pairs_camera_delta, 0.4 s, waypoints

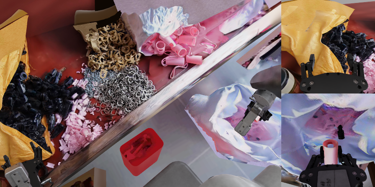R 446 83 1294, 17 37 91, -74 -56 36, 28. L -334 168 942, -48 -69 54, 87 -46 19, 70. Camera 1104, 0 -34 -94

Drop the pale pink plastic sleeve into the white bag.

R: position x=+25 y=+36 z=+79 rotation rx=+2.4 ry=-8.0 rz=+6.0 grip=-28
